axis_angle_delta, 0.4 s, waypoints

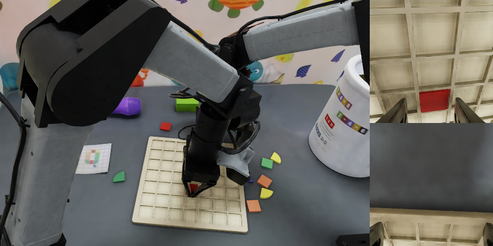R 281 -33 22, -15 8 -99, -15 -99 -5, 84. L 166 44 21, -12 14 -98, -98 14 14, 43. Camera -151 123 521, 70 -11 -70, -9 -99 6

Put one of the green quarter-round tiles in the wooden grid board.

right position: -1.0 -1.3 -2.5; rotation: -0.64 0.76 0.10 4.1; gripper: 8.4
left position: -0.8 0.4 3.6; rotation: -0.22 -0.81 -0.55 7.3; gripper: 4.4
